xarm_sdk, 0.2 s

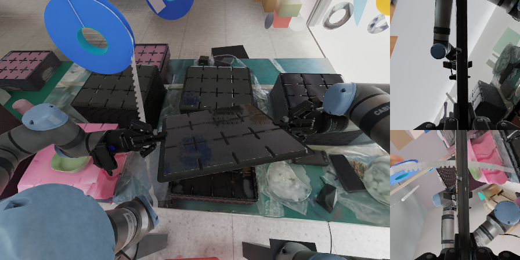R 364 -200 354, -14 99 -5, -46 -12 -88, 12. L 317 139 337, 14 -99 6, -45 -12 -89, 12. Camera 76 -1 764, 53 9 -84, 8 -100 -5
right.set_servo_cartesian([364.1, -200.5, 354.4, -93.5, 28.4, 6.5])
right.set_gripper_position(120)
left.set_servo_cartesian([316.6, 138.6, 337.3, -86.4, -27.2, -173.4])
left.set_gripper_position(119)

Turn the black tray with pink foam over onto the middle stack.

right.set_servo_cartesian([363.9, -200.5, 355.3, -93.0, -0.8, 8.2])
right.set_gripper_position(3)
left.set_servo_cartesian([317.4, 138.8, 337.3, -86.9, 0.8, -171.7])
left.set_gripper_position(508)
